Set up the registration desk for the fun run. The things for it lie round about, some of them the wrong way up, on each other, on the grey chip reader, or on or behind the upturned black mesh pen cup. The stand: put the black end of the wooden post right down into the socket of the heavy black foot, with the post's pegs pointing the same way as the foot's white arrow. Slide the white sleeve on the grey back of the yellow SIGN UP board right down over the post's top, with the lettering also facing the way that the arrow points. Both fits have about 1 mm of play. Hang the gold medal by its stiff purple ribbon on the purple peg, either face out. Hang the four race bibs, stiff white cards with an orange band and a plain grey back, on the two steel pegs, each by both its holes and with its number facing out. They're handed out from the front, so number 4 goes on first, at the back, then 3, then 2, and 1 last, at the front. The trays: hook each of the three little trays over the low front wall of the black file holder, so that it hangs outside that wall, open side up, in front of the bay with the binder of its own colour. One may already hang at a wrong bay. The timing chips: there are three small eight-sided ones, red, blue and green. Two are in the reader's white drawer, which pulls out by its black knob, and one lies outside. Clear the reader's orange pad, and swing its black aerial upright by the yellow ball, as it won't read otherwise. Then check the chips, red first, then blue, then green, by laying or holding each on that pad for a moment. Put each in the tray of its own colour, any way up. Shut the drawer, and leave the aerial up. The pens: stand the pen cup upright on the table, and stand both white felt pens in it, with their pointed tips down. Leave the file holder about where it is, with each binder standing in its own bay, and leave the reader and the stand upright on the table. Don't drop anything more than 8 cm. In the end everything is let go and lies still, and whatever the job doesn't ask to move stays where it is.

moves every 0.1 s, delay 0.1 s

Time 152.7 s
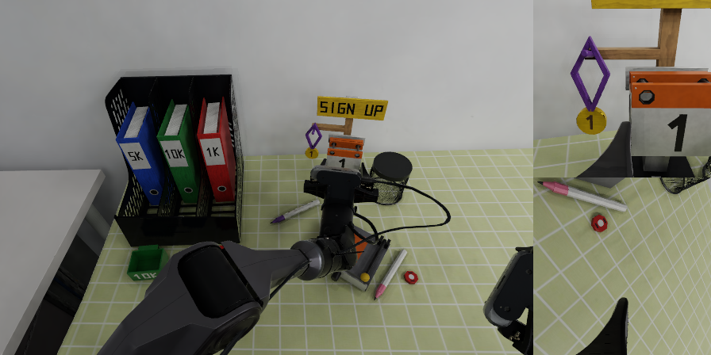C548 R581609293507575566551441562083 L537619365524505597597497476072

hold
hold
hold
hold
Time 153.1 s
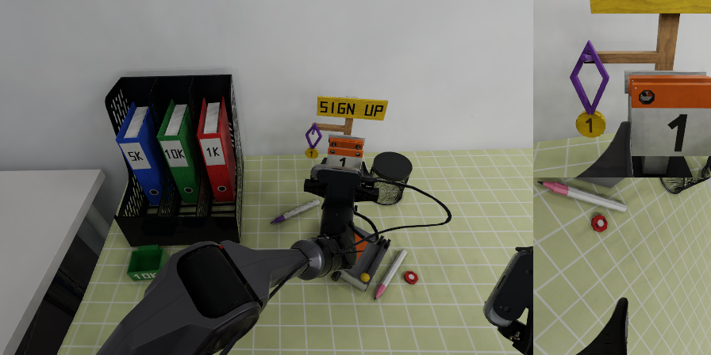C548 R581609293507575566551441562083 L538618365524505597597497476072

L500501501501500500500
L501501503502500499500
L500501502
L500503502
L500506501
L500507500
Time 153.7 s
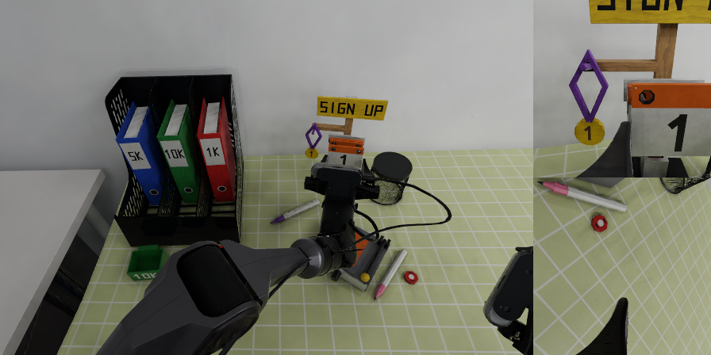C548 R581609293507575566551441562083 L538617365525502597597497476072

L500507500
L499506500
L500505500
L500503500
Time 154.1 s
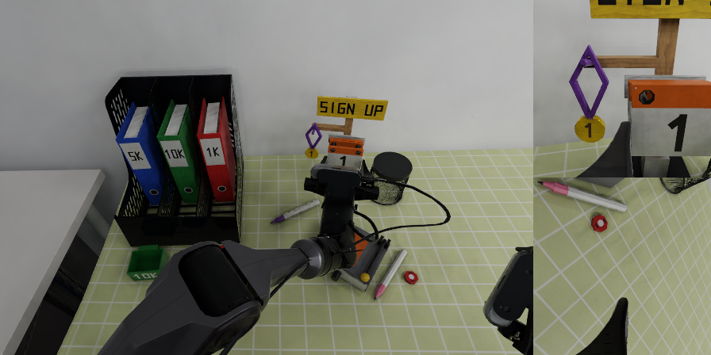C548 R581609293507575566551441562083 L538618365524502597597497476072

hold
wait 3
L501500501
L501500502
L501501504
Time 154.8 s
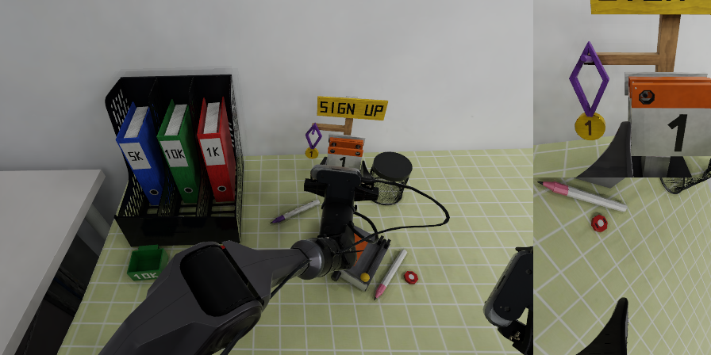C548 R581609293507575566551441562083 L538618366524502597597497476072

L501502505
L501503505
L501503504
L501504506
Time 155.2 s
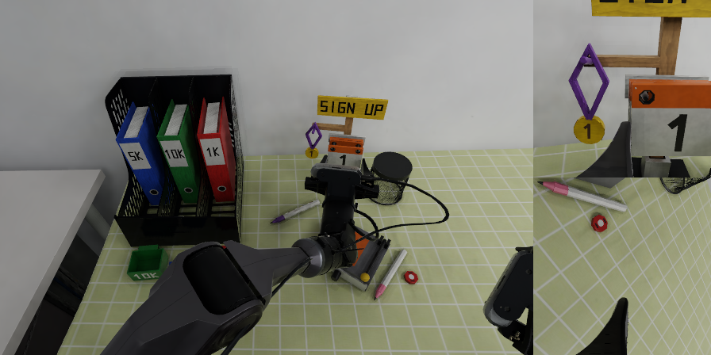C548 R581609293507575566551441562083 L538618367524501597597496476072

L502504508
L502505510
L503505510
L503504508
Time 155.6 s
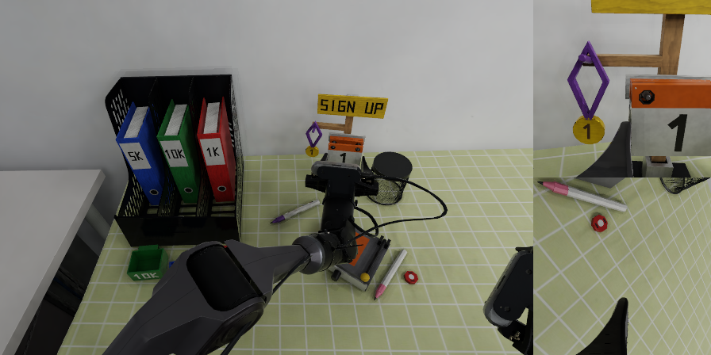C548 R581609293507575566551441562083 L539619369524501597597496476072

L502504507
L501503504
L501503502
L501502501
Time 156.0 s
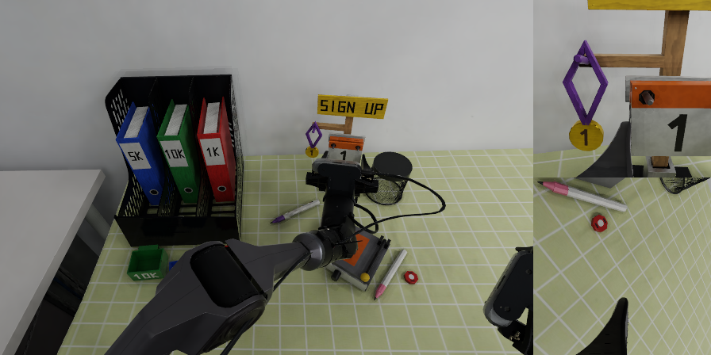C548 R581609293507575566551441562083 L539619371524501597597496476072

L501502501
L500502501
L500502500
L500502500
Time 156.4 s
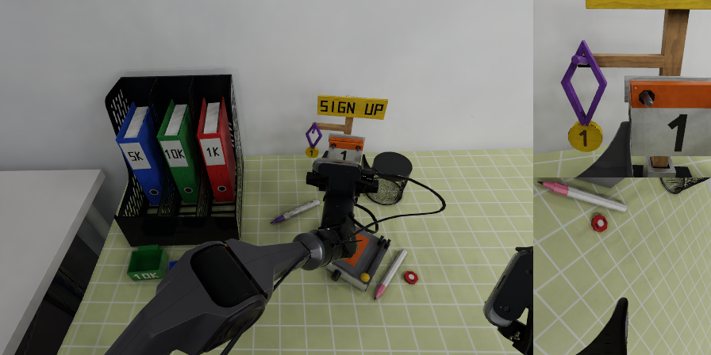C548 R581609293507575566551441562083 L539619371524501597597496476072

hold
hold
hold
hold
